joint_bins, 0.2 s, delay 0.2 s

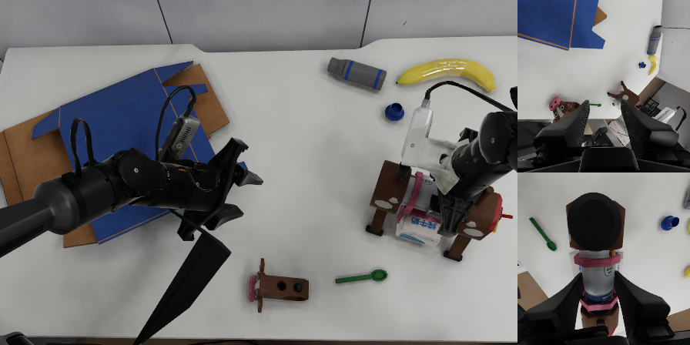R joints 5 89 -47 7 47 -69, 263 -257 116, 5 11 -99, 94 -33 1, 49. L joints -34 89 -45 -53 25 -35, 254 42 153, 21 -58 -78, 64 -52 56, 53. Camera -11 -21 851, 40 5 -92, 1 -100 -5

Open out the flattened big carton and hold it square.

128 128 128 128 128 128 12 131 127 131 117 126 113 137
